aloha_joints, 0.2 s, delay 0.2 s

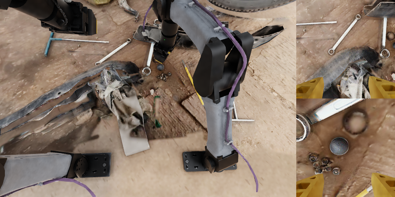R joints 19 138 129 -81 1 -34, 440 -92 79, -1 -2 -100, 80 -60 0, 51. L joints -9 91 97 -64 1 -2, 383 177 288, 52 -9 -85, -14 -99 3, 49. Camera 59 4 584, 33 -3 -94, -3 -100 2
[-0.159, 1.590, 1.685, -1.112, 0.016, -0.031, 0.52, 0.325, 2.412, 2.243, -1.415, 0.010, -0.599, 0.55]

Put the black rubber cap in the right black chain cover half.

[-0.149, 1.581, 1.696, -1.127, 0.000, -0.031, 0.53, 0.326, 2.416, 2.257, -1.432, 0.010, -0.595, 0.57]
